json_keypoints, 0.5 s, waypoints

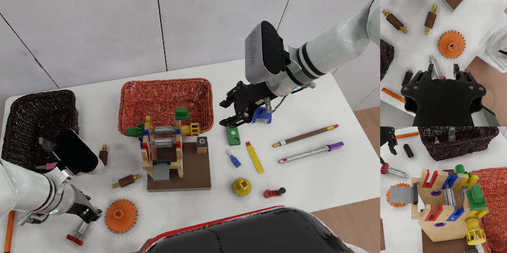R 373 -101 297, 15 51 -85, 96 -27 1, 41. L 262 240 178, 6 -6 -100, -83 -56 -2, 37. Camera 112 38 792, 44 -10 -89, -21 -98 0
{"right": {"points": [354.6, -162.4, 398.2, 343.5, -93.0, 296.3, 402.2, -109.4, 297.0]}, "left": {"points": [254.7, 246.9, 297.5, 238.8, 223.9, 177.4, 285.9, 255.7, 178.5]}}

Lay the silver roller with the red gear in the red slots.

{"right": {"points": [354.6, -162.3, 398.2, 343.7, -93.0, 296.3, 401.9, -109.2, 296.9]}, "left": {"points": [245.0, 317.2, 172.9, 240.1, 286.0, 53.6, 273.6, 332.2, 53.8]}}
